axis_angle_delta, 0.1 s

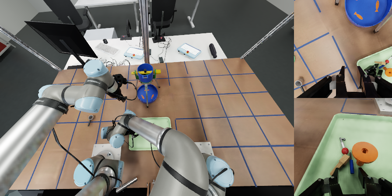R 241 73 19, 12 -72 -68, -99 -17 -1, 44. L 418 190 272, 0 1 -100, -42 -91 -1, 29. Camera 182 -19 813, 41 4 -91, -2 -100 -5

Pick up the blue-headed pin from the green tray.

right position: -0.7 0.3 0.1; rotation: -0.66 0.32 0.68 0.2; gripper: 4.3
left position: 0.0 0.0 0.0; gripper: 2.9
